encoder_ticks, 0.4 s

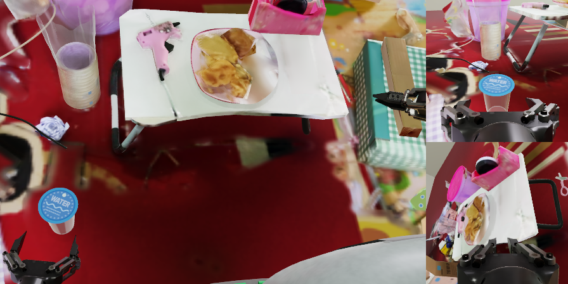R joints -2 16 -61 83 121 -26 -23, 529 -298 330, 54 65 -53, 2 -64 -77, 19. L joints 69 -32 33 -79 -54 -40 -21, 340 361 108, 88 -11 -45, -13 -99 -1, 96. Camera 3 205 1080, 49 -17 -86, -9 -99 15
2025,2231,1352,2991,3426,1756,1787,19,2832,1678,2419,1154,1431,1587,1808,96

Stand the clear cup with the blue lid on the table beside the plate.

2026,2231,1351,2991,3426,1756,1786,18,2802,1628,2416,1229,1420,1594,1849,97
